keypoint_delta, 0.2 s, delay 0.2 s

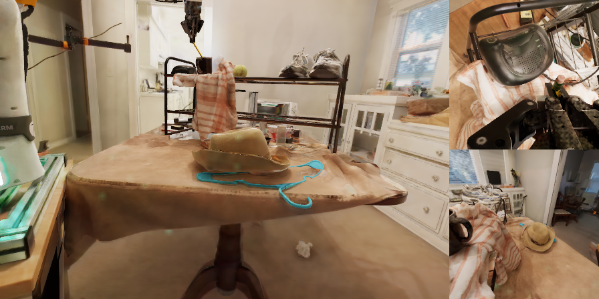R -166 -237 1186, -6 89 46, 59 -34 73, 7. Camera 244, 1 23 97, 100 -6 0

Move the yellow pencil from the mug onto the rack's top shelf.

R493430492505497506497502496
